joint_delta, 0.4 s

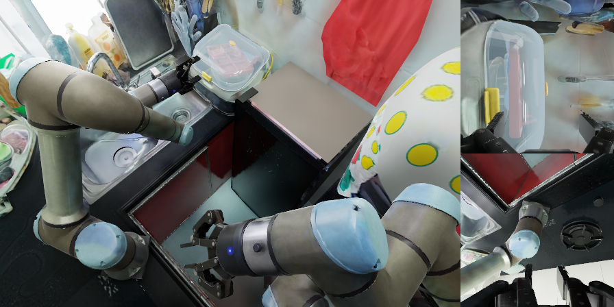R joints 137 -145 117 -96 -63 -50, -43 26 460, -1 67 -74, -96 -21 -17, 32. L joints 71 -56 118 -237 -113 93, 649 107 255, 74 -67 -9, 7 -6 100, 87. Camera -107 -45 970, 48 2 -88, 6 -100 1

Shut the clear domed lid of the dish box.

R500500500500500500499 L531454567480469504501
